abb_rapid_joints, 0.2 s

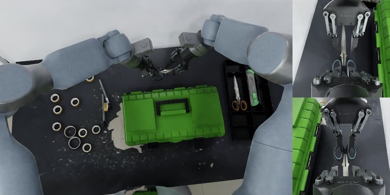R joints -131 -71 44 68 84 19 -46, 548 -151 70, -5 47 -88, 100 9 0, 35. L joints 145 78 -86 -70 -75 25 32, 545 -102 71, 4 -47 -88, -100 -8 0, 17. Camera 145 -18 1014, 30 -3 -95, -11 -99 0
T_ROB_R: MoveAbsJ [-131.0,-71.1,44.4,68.1,83.5,19.1,-45.7], vmax, fine, tool0;
T_ROB_R: g_MoveTo 34.9;
T_ROB_L: MoveAbsJ [144.9,77.8,-85.7,-69.6,-75.3,24.6,31.5], vmax, fine, tool0;
T_ROB_L: g_MoveTo 16.8;

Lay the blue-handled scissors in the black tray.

T_ROB_R: MoveAbsJ [-131.6,-71.5,44.6,67.7,83.7,19.0,-45.4], vmax, fine, tool0;
T_ROB_R: g_MoveTo 0.0;
T_ROB_L: g_MoveTo 0.0;
